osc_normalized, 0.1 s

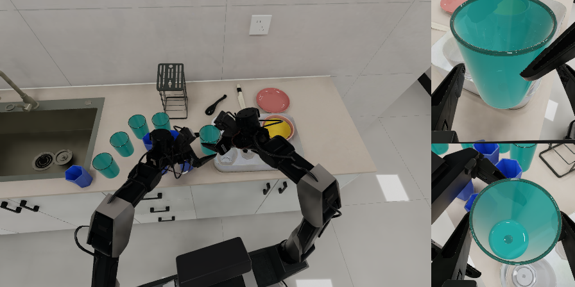R 406 -118 221, 61 64 -47, 72 -70 0, 73. L 394 -104 187, 22 -94 -26, -97 -23 0, 95. Camera -3 -3 869, 49 -16 -85, -28 -96 2

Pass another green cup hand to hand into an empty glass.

[0.004, -0.003, -0.007, 0.000, 0.000, 0.000, 0.41, -0.001, 0.056, 0.016, -0.019, -0.026, 0.064, -0.81]
